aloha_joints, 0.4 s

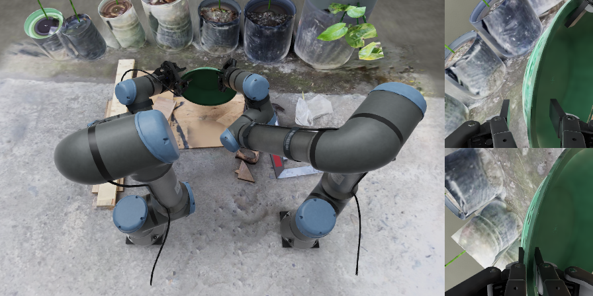R joints -41 -97 -124 5 73 140, 563 23 272, 73 39 -56, -68 35 -64, 9. L joints -69 -91 -136 2 41 71, 558 162 259, 70 -53 -47, -71 -50 -50, 44. Camera -196 4 1071, 46 0 -89, 2 -100 1
[-1.205, -1.585, -2.372, 0.031, 0.715, 1.234, 0.51, -0.724, -1.691, -2.159, 0.080, 1.272, 2.450, 0.10]

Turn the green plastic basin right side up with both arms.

[-1.230, -1.625, -2.356, 0.075, 0.733, 1.207, 0.51, -0.724, -1.691, -2.159, 0.080, 1.272, 2.450, 0.00]
